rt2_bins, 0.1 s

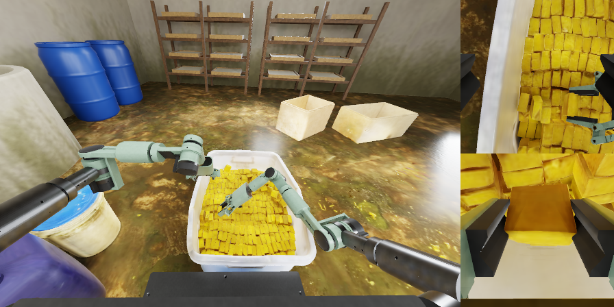R 575 26 285, -11 69 -71, -98 6 21, 39. L 624 105 473, 42 2 -91, 8 -100 1, 74. Base. Camera 102 -2 1027, 79 -2 -61, -1 -100 2

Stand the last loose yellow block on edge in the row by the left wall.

0 128 133 124 129 127 127 140 128 128 128 128 128 128 0 128 128 128
